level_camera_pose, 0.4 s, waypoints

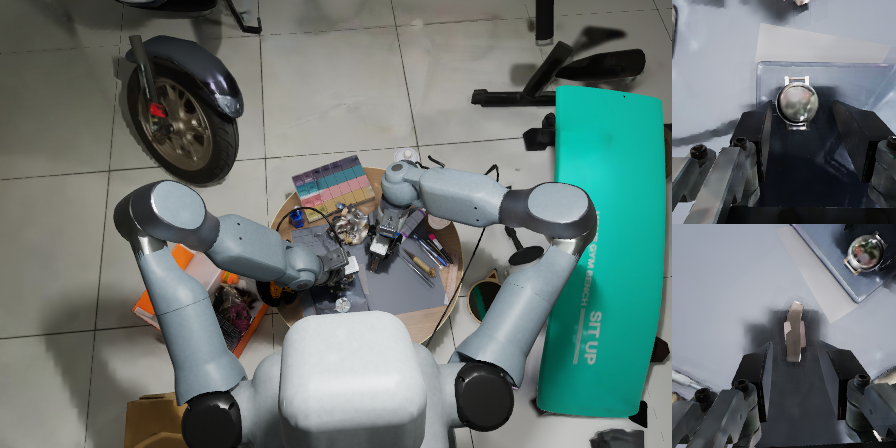R 112 1213 343, -12 94 -32, -94 -1 34, 31. L 26 1237 290, 39 91 13, 32 0 -95, 40. Camera 1258, 0 94 34, 100 0 0
R528803336488594468406499534031 L507809323539591513532500405040

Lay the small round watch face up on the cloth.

R528803336488594467406500533031 L507807322539591513532500405040
